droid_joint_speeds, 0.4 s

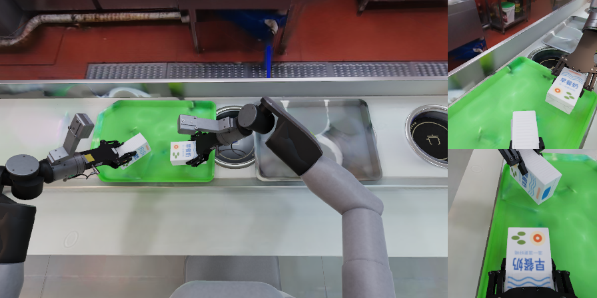R joints 66 18 -61 -76 23 42 62, 461 119 178, -3 71 -71, 100 3 -2, 59. L joints -6 73 -2 -102 -44 37 -54, 461 299 212, 49 -60 -63, -77 -63 0, 34. Camera 140 9 949, 39 1 -92, -2 -100 -2

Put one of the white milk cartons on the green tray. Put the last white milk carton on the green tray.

[-0.07, -0.19, -0.06, 0.31, -0.06, -0.21, -0.12, 0.67, 0.06, -0.22, 0.08, 0.17, 0.10, -0.20, 0.17, 1.00]
